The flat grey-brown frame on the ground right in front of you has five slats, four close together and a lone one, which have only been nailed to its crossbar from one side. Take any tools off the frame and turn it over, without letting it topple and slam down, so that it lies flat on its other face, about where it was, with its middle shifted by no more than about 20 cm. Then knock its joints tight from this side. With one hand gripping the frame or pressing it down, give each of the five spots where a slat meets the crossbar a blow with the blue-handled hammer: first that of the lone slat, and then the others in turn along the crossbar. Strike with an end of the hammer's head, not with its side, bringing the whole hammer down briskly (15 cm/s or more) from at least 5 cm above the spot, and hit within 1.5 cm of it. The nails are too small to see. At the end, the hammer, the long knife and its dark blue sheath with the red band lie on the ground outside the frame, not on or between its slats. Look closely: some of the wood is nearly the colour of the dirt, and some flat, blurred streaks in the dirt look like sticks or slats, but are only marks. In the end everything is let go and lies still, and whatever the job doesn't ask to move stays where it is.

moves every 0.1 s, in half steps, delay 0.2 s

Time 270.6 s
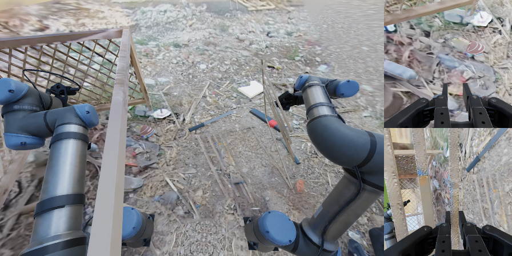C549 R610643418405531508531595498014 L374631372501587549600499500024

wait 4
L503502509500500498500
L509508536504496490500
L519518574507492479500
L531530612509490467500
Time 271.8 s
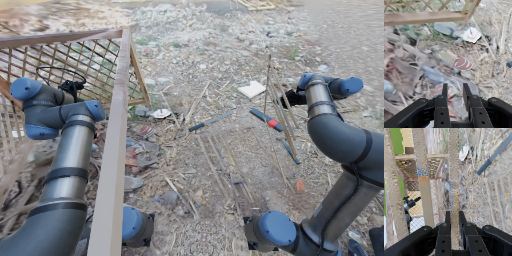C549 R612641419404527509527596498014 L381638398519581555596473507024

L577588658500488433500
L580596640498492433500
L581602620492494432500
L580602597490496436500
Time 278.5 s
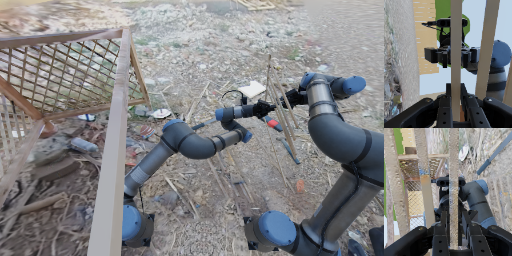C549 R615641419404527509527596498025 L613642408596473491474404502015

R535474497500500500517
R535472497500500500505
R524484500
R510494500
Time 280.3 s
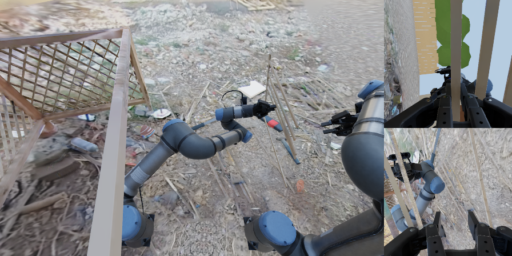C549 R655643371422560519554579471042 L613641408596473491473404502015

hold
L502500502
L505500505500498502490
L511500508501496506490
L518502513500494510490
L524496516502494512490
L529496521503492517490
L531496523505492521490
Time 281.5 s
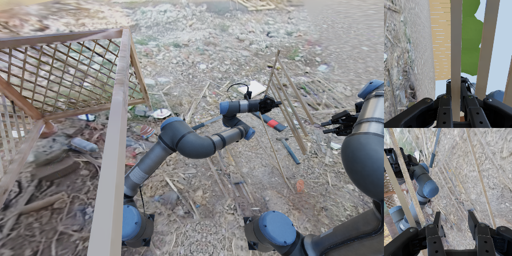C549 R655643371422560519554579471042 L621641414600492498492400496015

L528518514511496536490
L522524512513498536490
L515526506512500538490
L506532501512504540490
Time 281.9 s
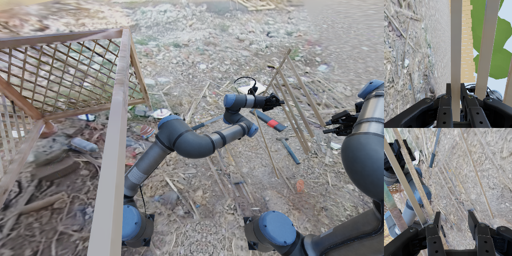C549 R655643371422560519554579471042 L626643417599514502514402490015

L499536494512506542490
L490540488513508545490
L481542481513512545490
L469542475511514544490
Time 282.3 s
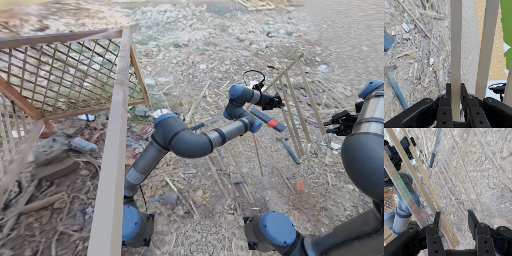C549 R655643371422560519554579471042 L627649417592540501539410481015

L460542468510518542490
L451540462510520542490
L442538459510524542490
L436534456508524540490
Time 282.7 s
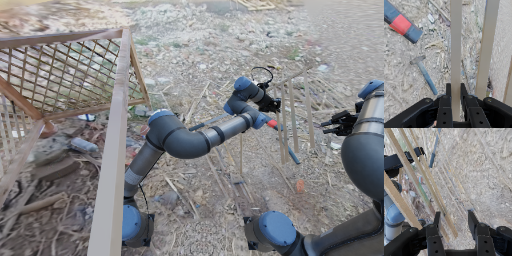C549 R655643371422560519554579471042 L619658411575566495562428468015

L430530453504526537490
L427524450503526535490
L425520450503526533490
L427514450501526531490
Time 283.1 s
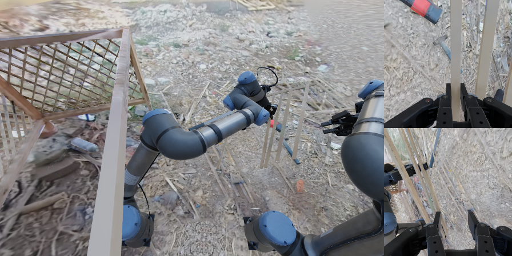C549 R655643371422560519554579471042 L607662403558581487570443457015

L428512452500524528490
L432508455498522524490
L437502460499520520490
L445506465497518518490
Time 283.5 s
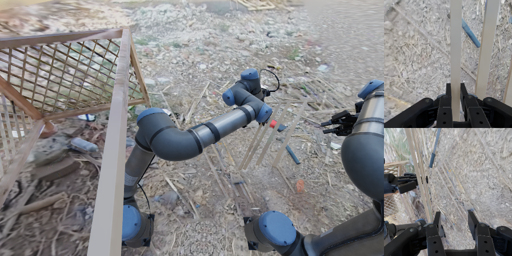C549 R655643371422560519554579471042 L594664395540590480571456446015

L456504473498516514490
L469500481498510510490
L480500487499506506490
L491502493
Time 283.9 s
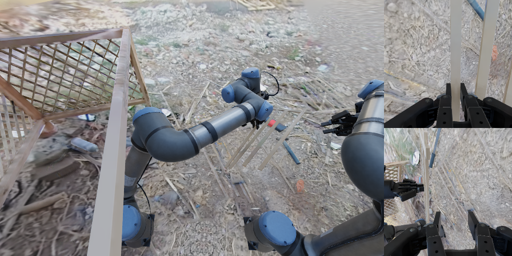C549 R655643371422560519554579471042 L586664389529592476569462439015

L496502497
hold
hold
hold
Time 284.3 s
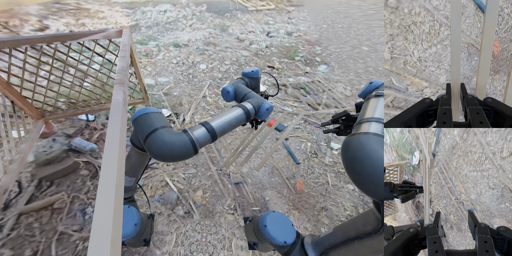C549 R655643371422560519554579471042 L585665389528593475569463438015

L507530495504508503490
L525604482517528509490
L544696464532554517490
L547760445541574523490
L534768434541580525490
L516732438537572524490
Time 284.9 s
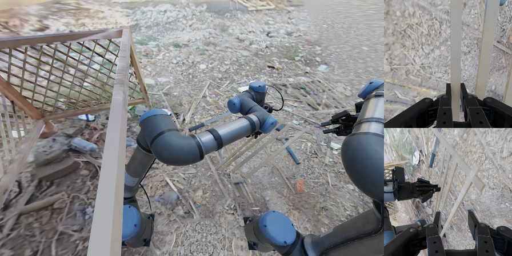C549 R655643371422560519554579471042 L591699381511599487545484412015

L505654456526550518490
L499572480511524508490
L499520494
L498504500
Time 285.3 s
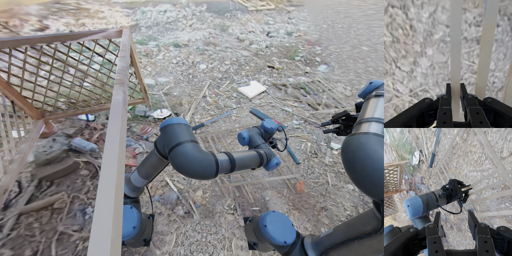C549 R655643371422560519554579471042 L593724374500600500519500402015

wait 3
L500504500
L500506500
L500508500
L500508500
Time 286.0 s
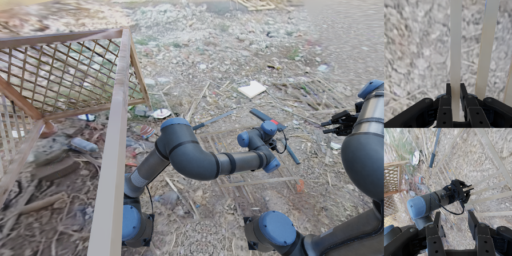C549 R655643371422560519554579471042 L593724374500600500519500402015

L500508500
L500508500
L500508500
L498508500
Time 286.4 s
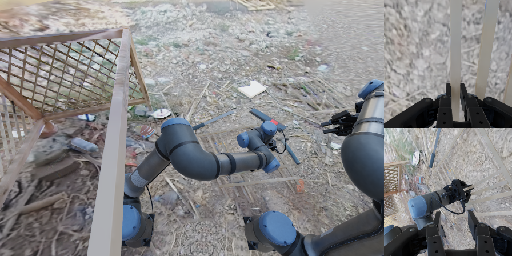C549 R655643371422560519554579471042 L593725374500600500519500402015

L498508500
L500508500
L500508500
L500508500
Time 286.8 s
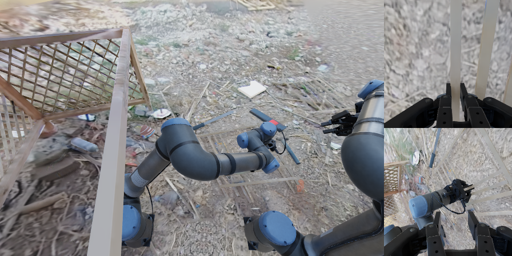C549 R655643371422560519554579471042 L593726374500600500519500402015

L500508500
L500508500
L498510500
L500506500
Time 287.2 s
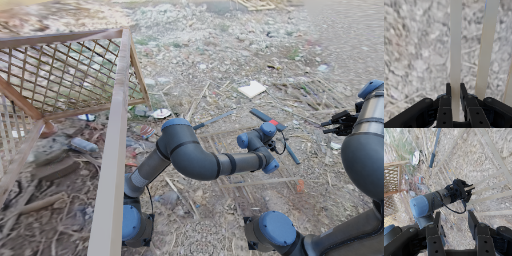C549 R655643371422560519554579471042 L593727374500600500519500402015

L500508500
L500506500
L500508500
L500508500
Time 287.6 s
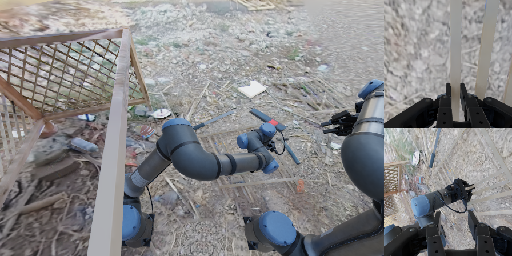C549 R655643371422560519554579471042 L593728374500600500519500402015

L500508500
L498508500
L498508500
L500508500
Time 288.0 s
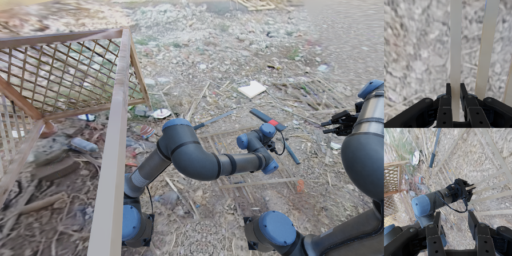C549 R655643371422560519554579471042 L593729374500600500519500402015

L500508500
L500508500
L500506500
L500508500
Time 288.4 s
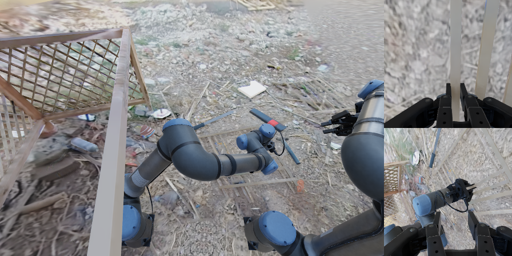C549 R655643371422560519554579471042 L593730374500600500519500402015

L500508500
L500508500
L500506500
L500508498
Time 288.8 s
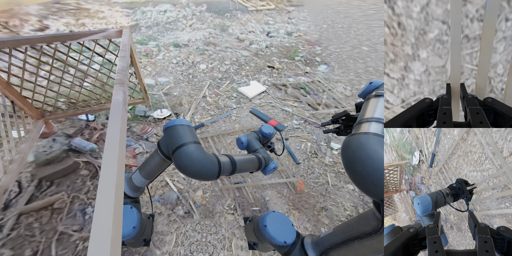C549 R655643371422560519554579471042 L593731374500600500519500402015

L498508498
L498508500
L500508500
L500508500
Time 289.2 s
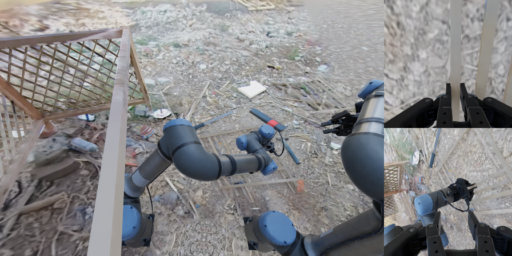C549 R655643371422560519554579471042 L592731374500600500519500402015

L500508500
L500506500
L500506500
L500508500
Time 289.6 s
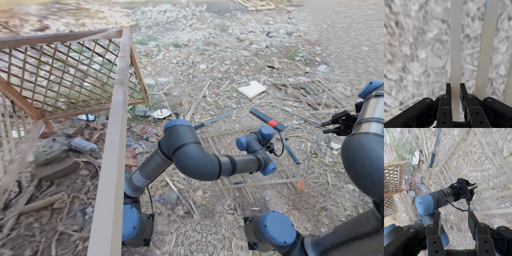C549 R655643371422560519554579471042 L593732374500600500519500402015

L500500500
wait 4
L500500500500500500514
L500502500500500500507
L500504500500500500506
hold
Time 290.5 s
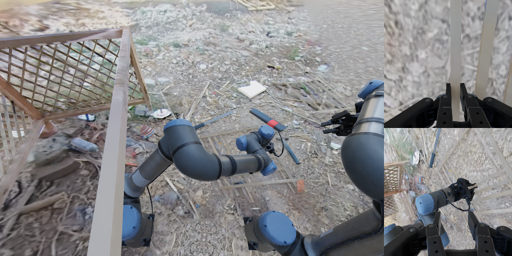C549 R655643371422560519554579471042 L592732374500600500519500402023

L500502500500500500478
L500502500500500500479
L500502500500500500481
L500504500500500500486
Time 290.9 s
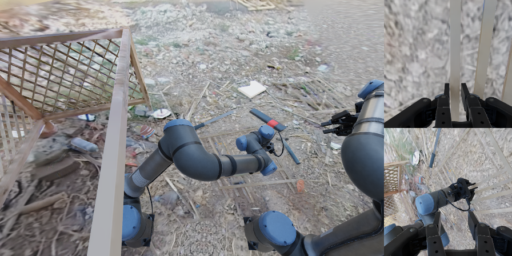C549 R655643371422560519554579471042 L593732374500600500519500402014

L500504500500500500486
L500502500500500500486
hold
L500500500
hold
hold
L500498500
L498496500
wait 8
R502508502
R503526505501494494500
R504556511500488488500
R508586515499482480500
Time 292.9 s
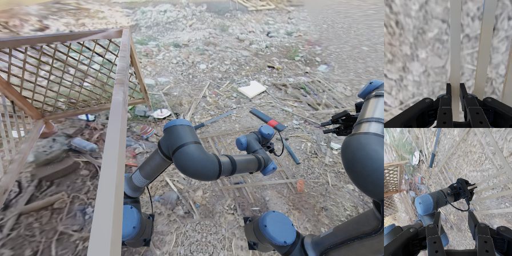C549 R655644371423561518555579472042 L592732374500600500519500402014

R511610520498480475500
R514628524497476469500
R516642529497474465500
R519648533498472459500
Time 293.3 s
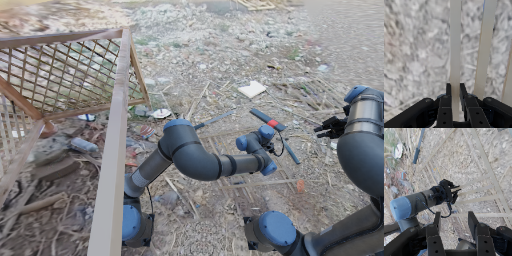C549 R657662375431572509570569479042 L592732374500600500519500402014

R521650536500472458500
R522648540501472456500
R524642540503474456500
R522630542503476456500
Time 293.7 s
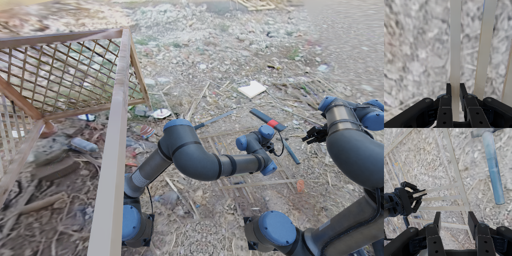C549 R661692382456590497590544496042 L592732374500600500519500402014

R520618540505480456500
R517602537506482458500
R515586533508484463500
R512568528507488469500
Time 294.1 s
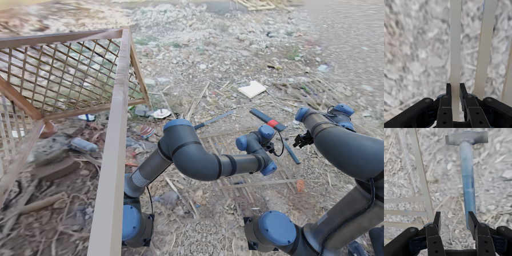C549 R665712390483598497598517509042 L592732374500600500519500402014

R509552522506492475500
R506538515503494480500
R505524509502496488500
R501512504
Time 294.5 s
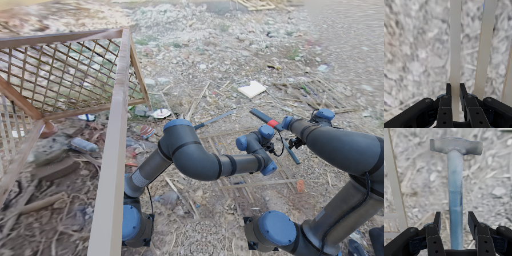C549 R666721393498600500599502515042 L592732374500600500519500402014

R500506500
R500504500
R500504498
hold
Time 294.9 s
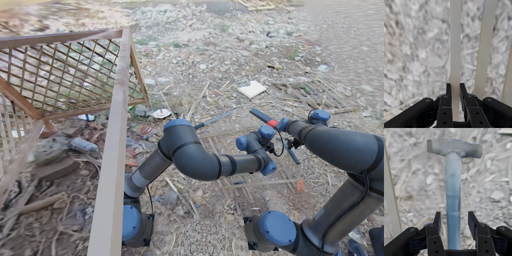C549 R667722394500600500599500515042 L592732374500600500519500402014

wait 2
R500514502
R499526504500498500500
R499522504
R498522502
R498524500
R500532500
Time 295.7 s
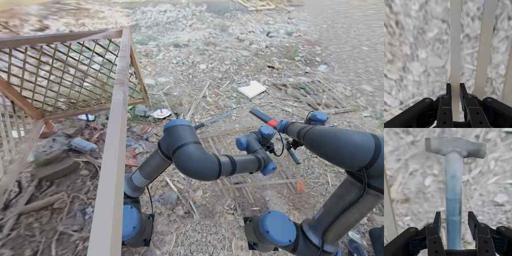C549 R667725394500600500599500516042 L592732374500600500519500402014

R500526500
R500518500
R500512498
R500506500500500500460
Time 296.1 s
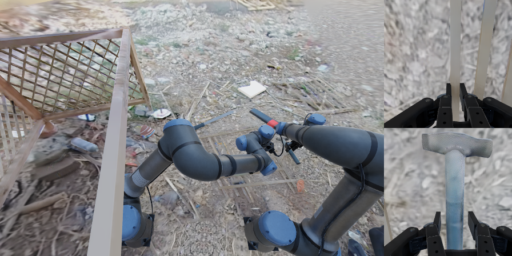C549 R667730394500600500599500516042 L592732374500600500519500402014

R500502500500500500460
R500500500500500500460
R500500500500500500473
R500476500500500500474
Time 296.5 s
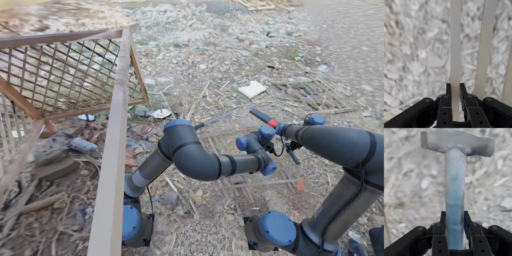C549 R667731394500600500599500516026 L592732374500600500519500402014

R500450500500500500474
R500412502
R501394504
R501380504
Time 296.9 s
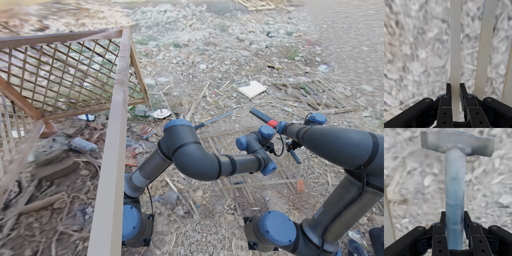C549 R666722394500600499599500516026 L592732374500600500519500402014

R502376502
R500416502
R500460502
R500496502
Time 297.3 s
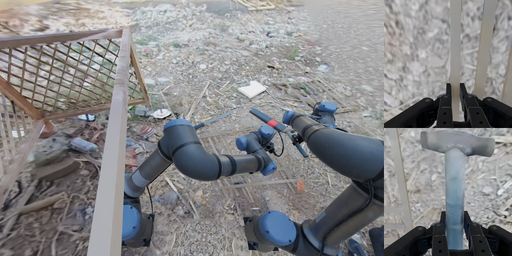C549 R667704394500600500599500516026 L592732374500600500519500402014

R500496502
R500496502
R500496502
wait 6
R496502501500500502490
R480508509498502510490
R459516518499504520490
R437526529499506530490
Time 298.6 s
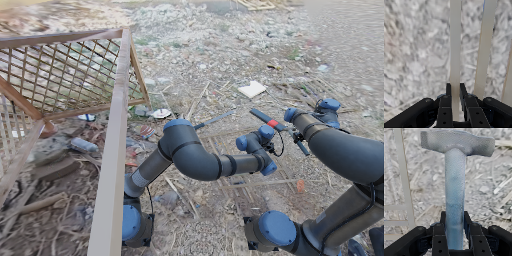C549 R664704395497600500599503516026 L592732374500600500519500402014

R420528536498508538490
R404526544497510546490
R393520550496514554490
R388512556495516558490
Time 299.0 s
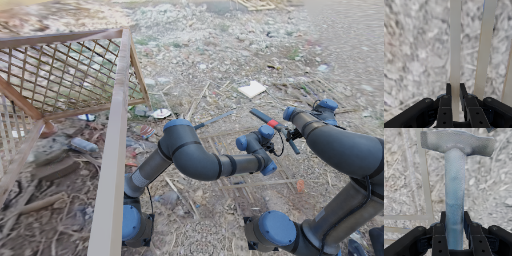C549 R652707401476597500596524511026 L592732374500600500519500402014

R387502561495518560490
R391492566492520562490
R396484569490522563490
R410476571489524561490
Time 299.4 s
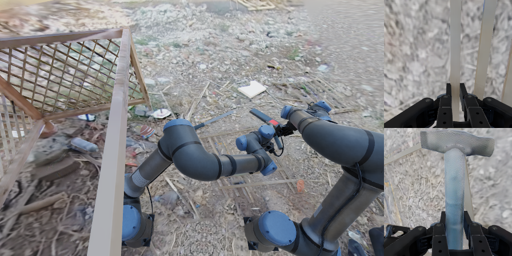C549 R631708412442581503581558500026 L592732374500600500519500402014

R424472571489524557490
R438468571489524555490
R451468569490522549490
R464472563489520543490
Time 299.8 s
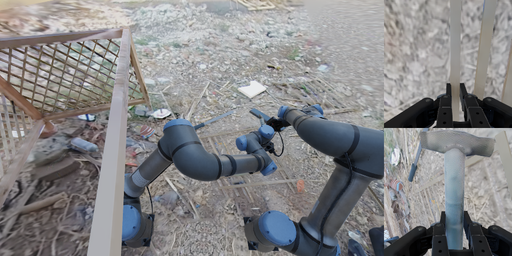C549 R616702426417555509553583485026 L592732374500600500519500402014

R476478553491518535490
R486484540492514527490
R492492525495508517490
R498500510497502508490
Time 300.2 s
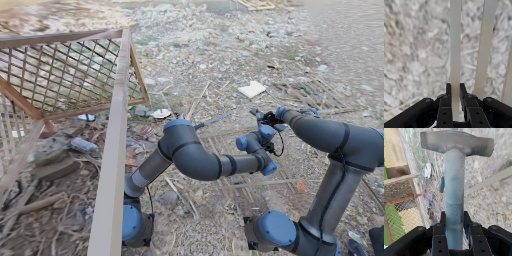C549 R611696436408534517530592475026 L592732374500600500519500402014

R500504502
R500506500
R500506500
R500506500
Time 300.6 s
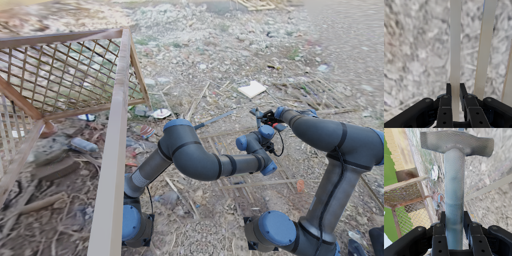C549 R611695438407532518527593474026 L592732374500600500519500402014

R500506498
R500504498
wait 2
R514554478
R537646431
R545678408
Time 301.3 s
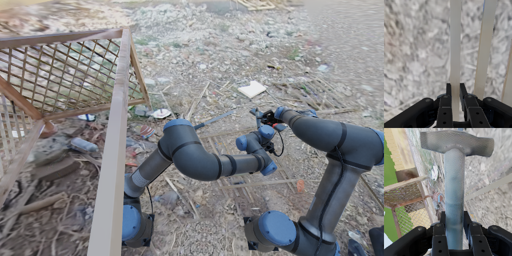C549 R612702435407531517526593474026 L592732374500600500519500402014

R528612438
R507532481
R506522489500502498472
R506520489498502498472
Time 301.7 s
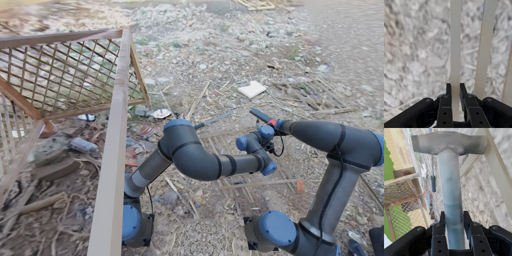C549 R616718427407531518526593475028 L592732374500600500519500402014

R503506496498502500470
R505508497500502498471
R502502498500500500470
R502502498500500500470
